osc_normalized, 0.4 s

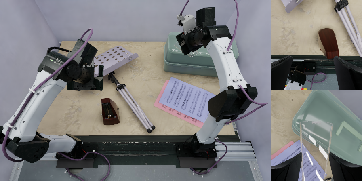R 455 -266 271, 65 11 -75, 44 -86 26, 60. L 226 202 271, 43 1 -90, -1 -100 -2, 87. Camera -110 11 854, 48 -1 -88, -1 -100 1

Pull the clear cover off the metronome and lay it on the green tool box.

[0.205, -0.034, -0.065, 0.188, -0.059, -0.230, 0.55, 0.004, -0.001, 0.000, 0.000, 0.000, 0.000, -0.99]
